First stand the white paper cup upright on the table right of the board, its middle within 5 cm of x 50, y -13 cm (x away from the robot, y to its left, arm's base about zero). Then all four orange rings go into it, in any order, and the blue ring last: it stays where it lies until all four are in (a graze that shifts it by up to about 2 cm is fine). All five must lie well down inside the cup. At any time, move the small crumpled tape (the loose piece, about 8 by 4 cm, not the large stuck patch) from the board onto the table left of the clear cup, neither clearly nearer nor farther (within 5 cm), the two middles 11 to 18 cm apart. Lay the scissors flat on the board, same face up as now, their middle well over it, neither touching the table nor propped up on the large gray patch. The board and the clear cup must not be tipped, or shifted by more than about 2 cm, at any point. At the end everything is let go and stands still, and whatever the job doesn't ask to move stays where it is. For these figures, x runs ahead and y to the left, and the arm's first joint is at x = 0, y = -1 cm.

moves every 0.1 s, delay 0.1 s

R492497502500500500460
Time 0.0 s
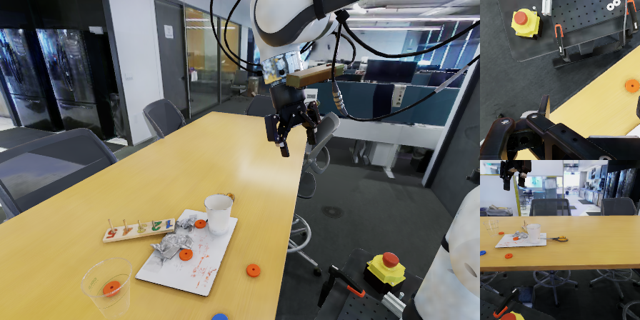C525 R539555381530593480418515445088e601473310

R485494503501499501460
R472501506502498502461
R461509508503497503471
R456515509503497504480
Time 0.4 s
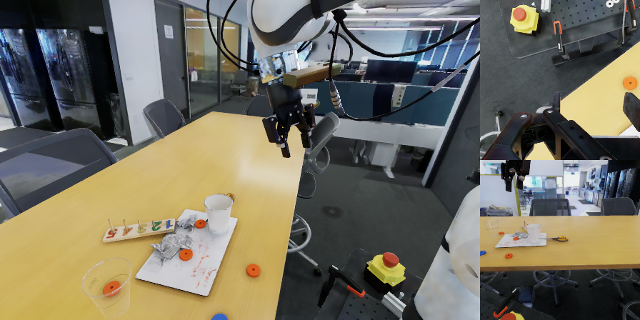C525 R536555382529594482419515444062e600473311

R454522509503497504488
R453524510503497505500
R453526510504497505500
R464518507503498504500
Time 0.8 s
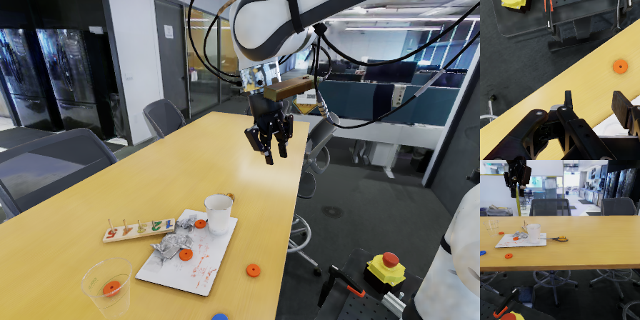C525 R524562385526596488421514440045e595472315

R465518507503498504500
R463519508503498504500
R459522509504497505500
R467518507503498504500
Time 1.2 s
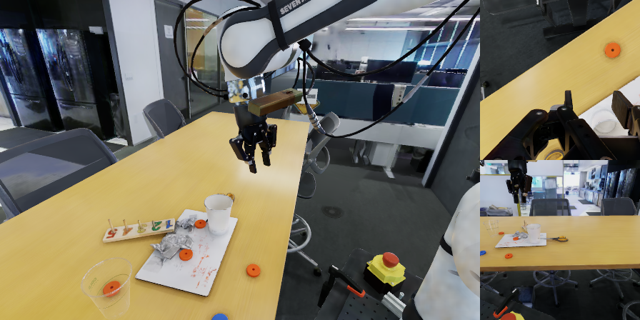C525 R515569386522597492424512437045e590473319

R466520507503498504500
R465522509504497504500
R460524510505496505500
R468519509504497503500
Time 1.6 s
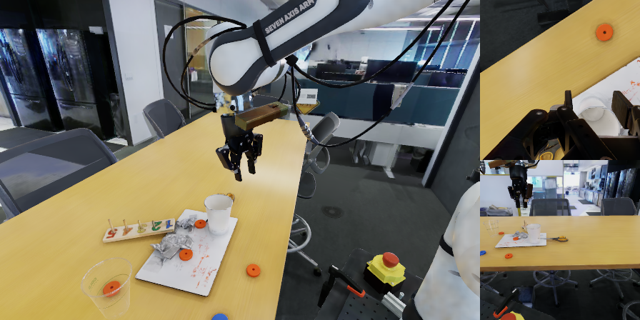C525 R505576388518598495426510434045e586473323

R468521509505497503500
R466522512506497503500
R462525513506497504500
R470520510505498503500
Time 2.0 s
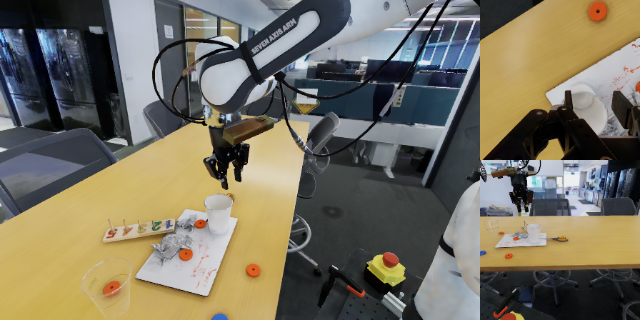C525 R497584389514599499428509431045e581475326

R470520510504498502500
R472518511504498502500
R471516511505498502500
R473515510504498502500
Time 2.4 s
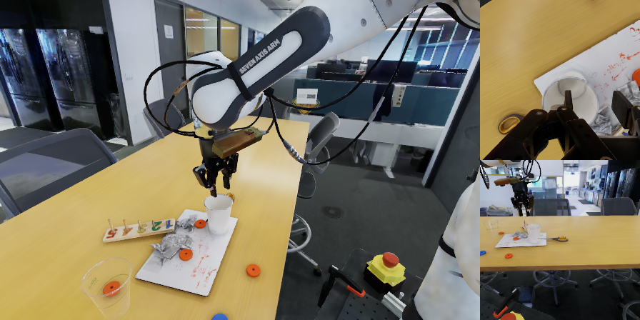C525 R489591391510599502430509429045e576477330

R477513509504498502500
R483508507503499501500
R486505507503500501500
R487504507503500501500
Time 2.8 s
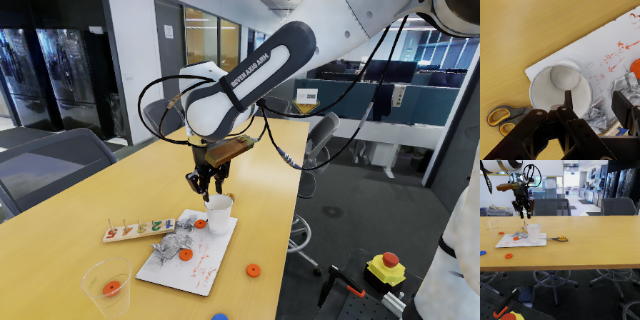C525 R484595392509600504432509427045e572478333

R487503507503500501500
R487504506
R487504506
R486505506
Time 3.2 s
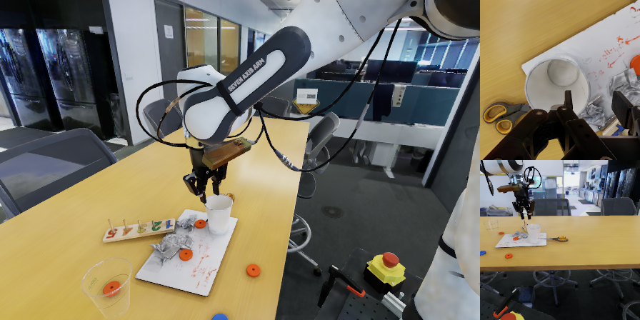C525 R482597393508600505432509427045e570479334

R488504506
R490502505
R492500505
R493498505
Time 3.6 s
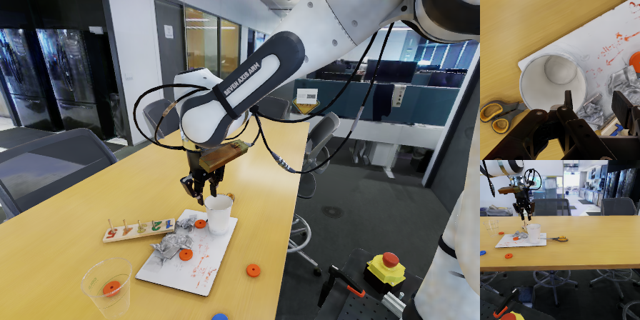C525 R480599393508600505432509427045e568480336

R494497505
R495497504
R495498504
R495498504
R495498504
R495498504
R495498504
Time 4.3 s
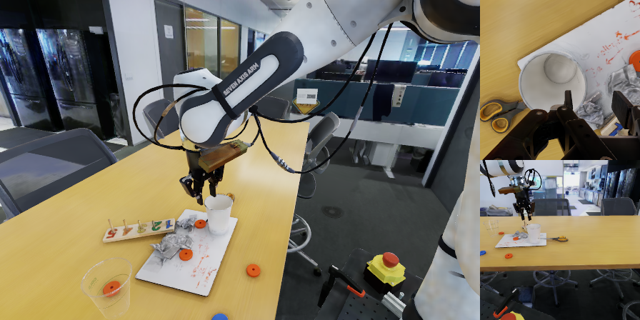C525 R480599393508600505432509427045e568480336

R496498503
R497499502
hold
hold
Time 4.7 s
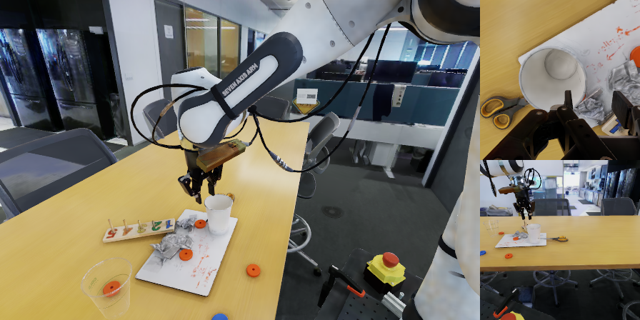C525 R479598394508600506432510427045e568481336

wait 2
R503507500
R506514501
R508526501
R511536501
R511536501
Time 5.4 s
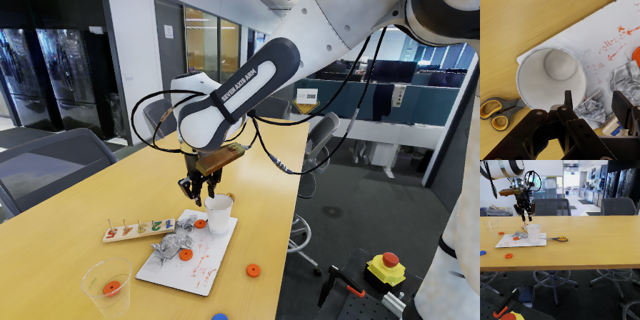C525 R478602394508599507432510427045e566482337

R510532501
R508524501
R507517502
R506510502501500501460
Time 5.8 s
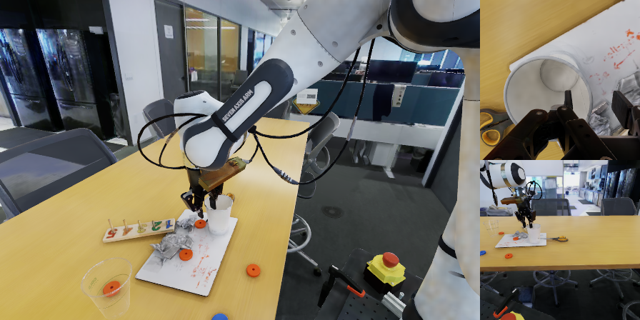C525 R480611394508599506432510427045e564484340

R507504502501500501460
R507501501501500501460
R508500501501500500467
R508500501501500500476
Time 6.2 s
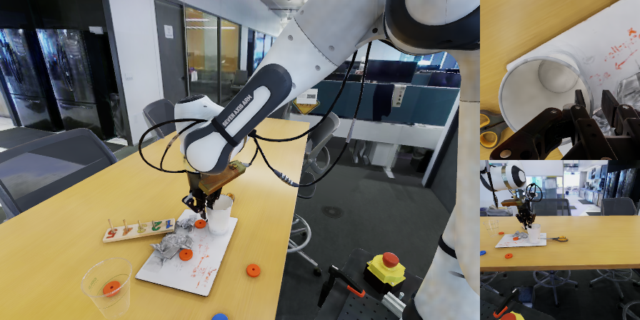C525 R479613394508599507432510427020e563484341

R508500501500500500485
R508500500500501500493
R507501499500501500495
R507501499500501500495
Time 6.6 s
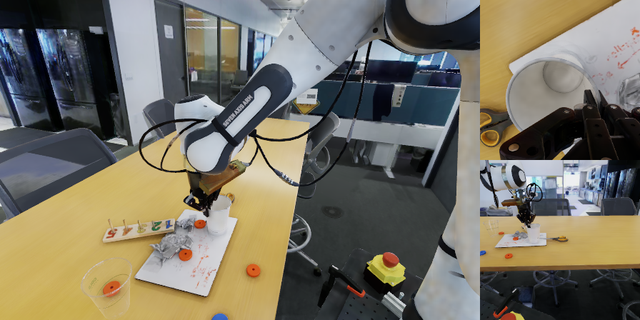C525 R479613395508599507432511427006e563484341

R507501499500500500495
R507501499
R507501499
R507501499
R507501499
R508491499
R508481500
R523471508
R537461515
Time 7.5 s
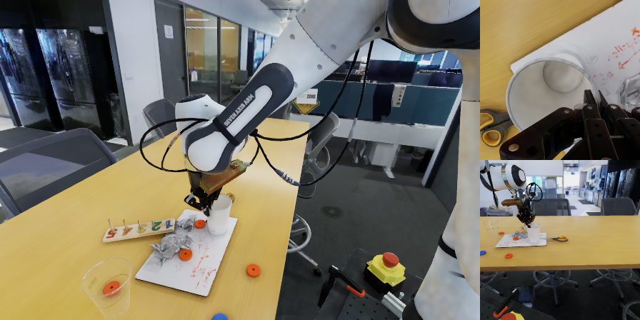C525 R480612395507599508432511428006e564483340

R549465520
R553473520
R553482517
R538489508497499501495
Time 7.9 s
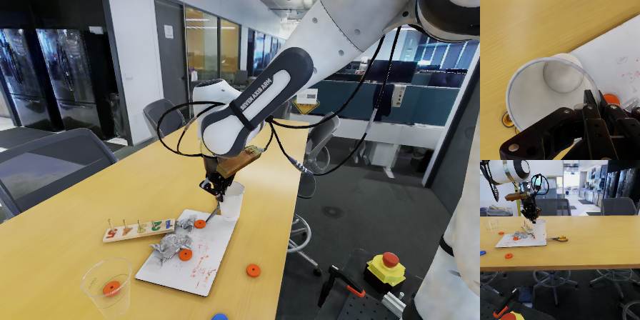C525 R492604403508599510431513428006e571480337

R535494507497499501495
R535497509497499502495
R539499513497498502495
R530499511498498502495
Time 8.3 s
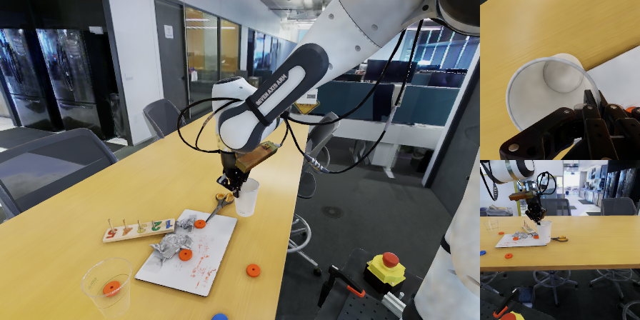C525 R503603407509599509431513429006e576478335

R530502512498499502495
R529506511498499503495
R529508511498498503495
R526507510499498502495
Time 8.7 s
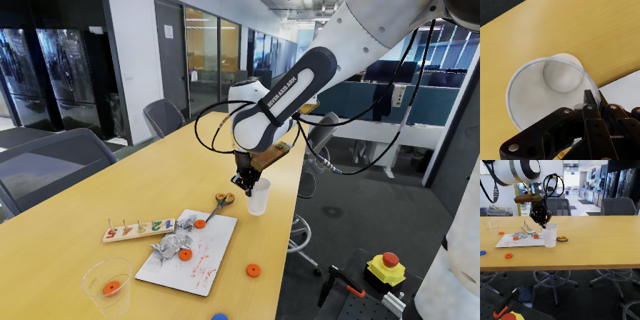C525 R513606412509599508431512429006e578477336

R519509507499498502495
R512509504
R507510503
R505510503
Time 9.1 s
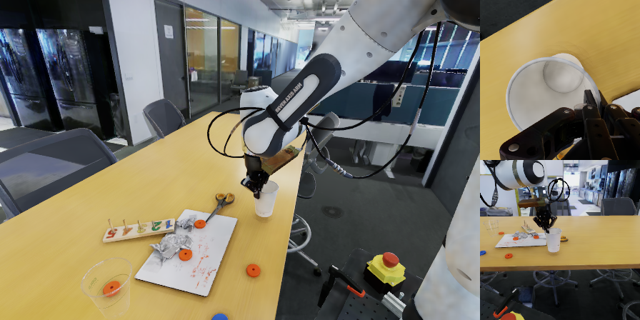C525 R519609414509599508431512428006e579477337

R504510504
R503508505
R502508505
R501508505
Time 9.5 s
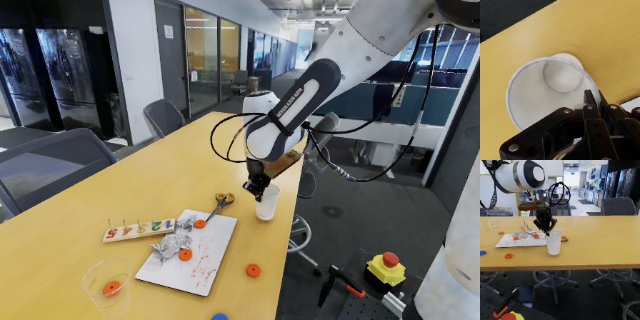C525 R520612414508599508431511428006e578478338

R501509505
R501507504
R501505505
R501502505
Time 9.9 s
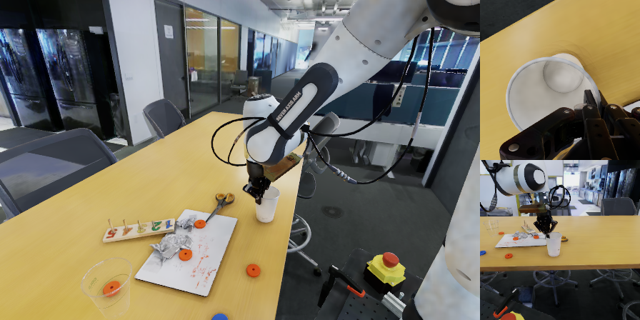C525 R520615414508599507431511428006e578478339

R501500505
R501500505
R501500505
R501500504
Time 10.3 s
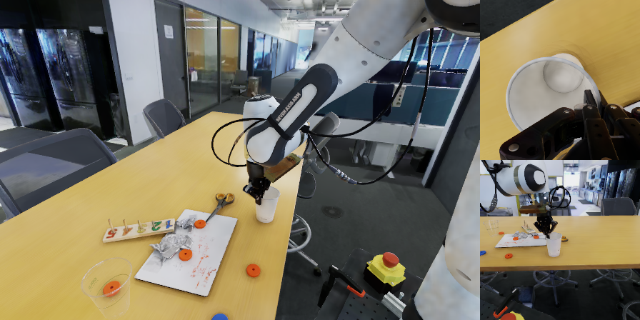C525 R520615415508599508431511428006e577478339

R500500503
R499500501
R498500501
R498500500
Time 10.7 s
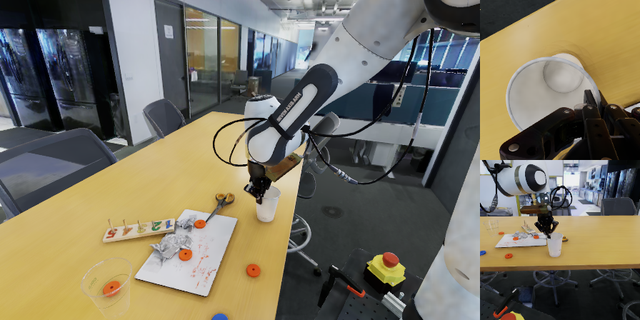C525 R521615415508599508432511427006e578478339

R498500500
R498500500
R498500500
R498500500
R498500500
R498500500
R498500500
R498500500
R498500500
R498500500
R498500500
R498500500
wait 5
R500500500499501500523
R500500500499501500523
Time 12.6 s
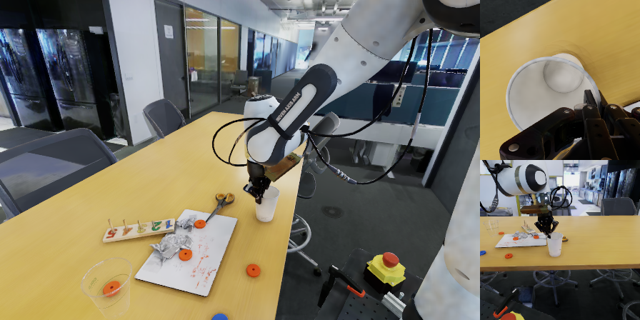C525 R520615416507599508432511427006e577478340

R501500500500500500521
R501499500500500500513
hold
hold
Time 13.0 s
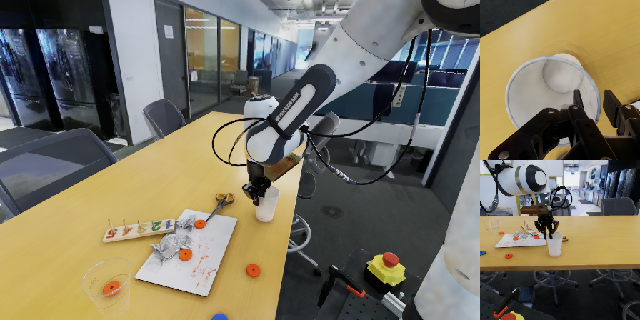C525 R520615416507599507432510427028e577479340

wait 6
R501489499
R501479499
R500459498500499500500
R500442497499497499500
R484439493498491500500
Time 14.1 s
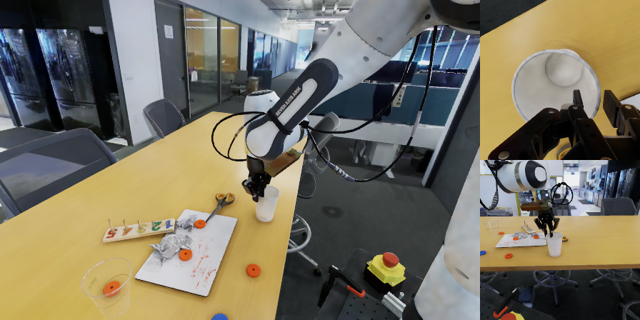C525 R519610417507599508432510427028e579478338

R468443489497484500500
R458468486497482500500
R454492485497481499500
R454510486496482499500
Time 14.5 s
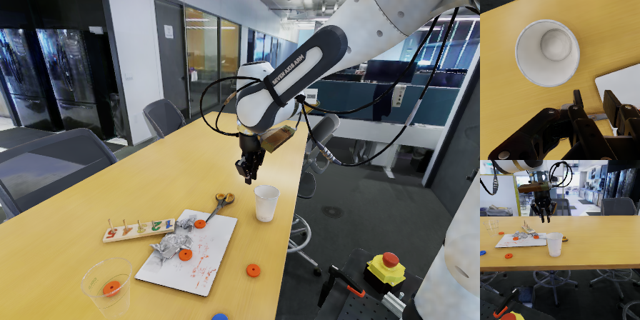C525 R511594415504600508444509418028e582476332

R456523489496482499540
R456529493496482499540
R458530496497483499540
R457532497497483500540
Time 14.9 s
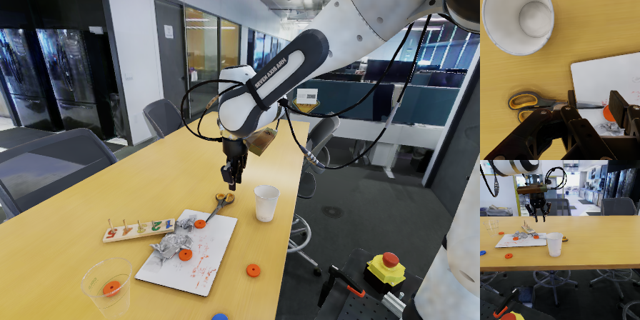C525 R499598410503600505460506408044e576478336

R457534497497483500539
R458534497497483500531
R459537497498483501523
R459539497498483501514
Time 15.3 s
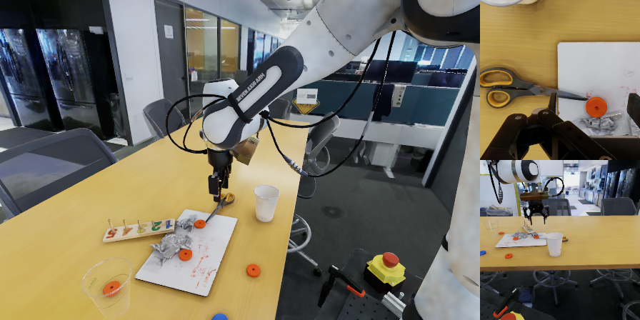C525 R488606408502600503477503403077e569482342

R460541496498483501506
R470531498499488500500
R475531500499490500500
R479530502500491500500
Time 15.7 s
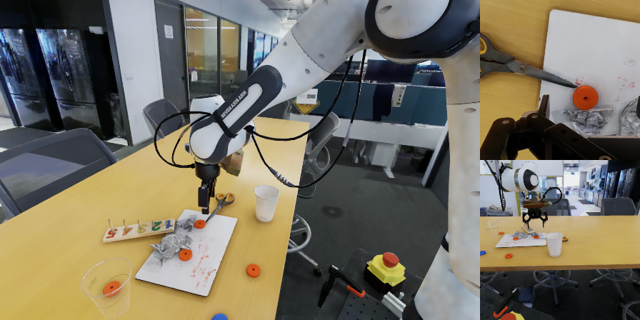C525 R478616406500600500492500400087e562488348

R482529502501491500500
R484528501501492500500
R486525501501493499500
R489518502502495499500
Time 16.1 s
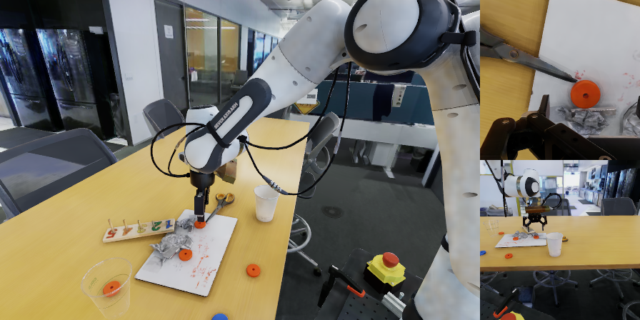C525 R474623406499600498499498400087e558492352

R492516503502496499500
R495514503503497499500
R496514503503498499500
R497515503503498499500
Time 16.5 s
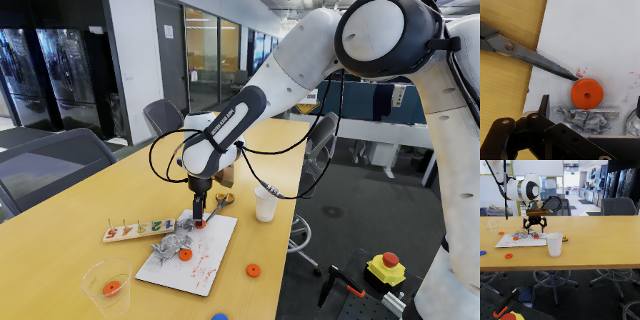C525 R473627406499600497502497400087e556495354

R498515503503499498500
R498515503503499498500
R498513503503499498500
R498510503503499499500
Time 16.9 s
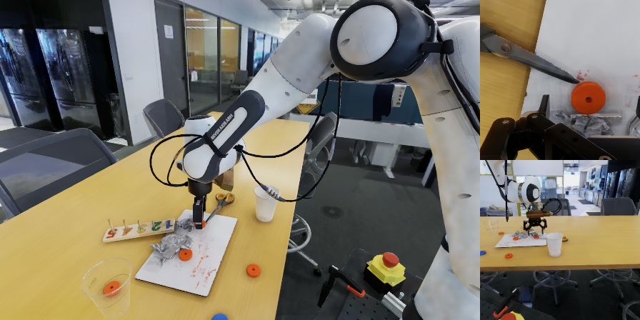C525 R472630406499600497503497400087e555496355

R498507503503499499500
R498505503503499499500
R499505503503499498500
R499505503503499498500
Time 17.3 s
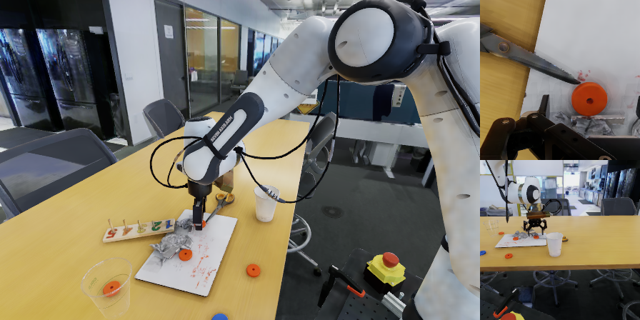C525 R472631406499600497503497400087e554497355

R499505503503499498500
R499505503503499498500
R499505503503499498500
R499505502
R499504502
R500502501
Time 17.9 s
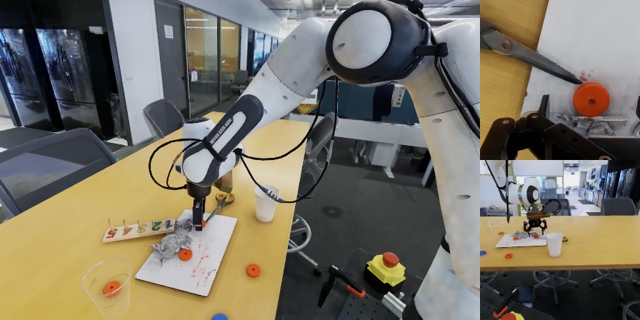C525 R472632406500600499505499400087e554497355

hold
hold
R501499502
hold
hold
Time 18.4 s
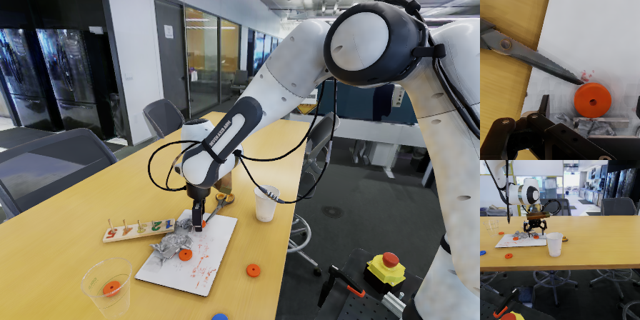C525 R472632406501600500504500400087e553498355

hold
hold
R500499499500501500492
R499499498500501500492
R500499498500500500460
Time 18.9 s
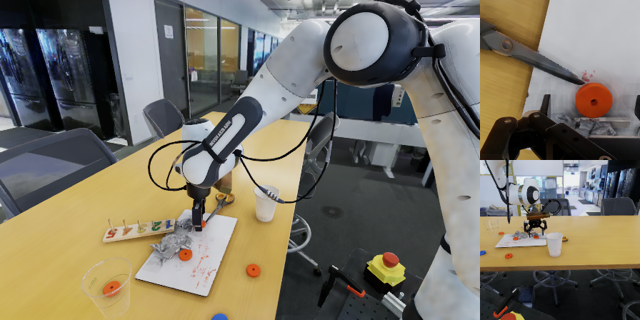C525 R472632406501600500503500400082e553498355

R500499499500500500460
R500499499500500500460
R500499499500500500460
R500499499500500500460
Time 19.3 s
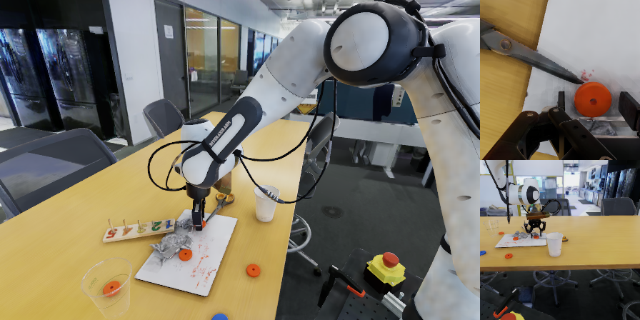C525 R472632406501600500503500400054e553498355

R500499499500500500460
R500499499500500500460
R501499499500500500463
R501499500500500500463
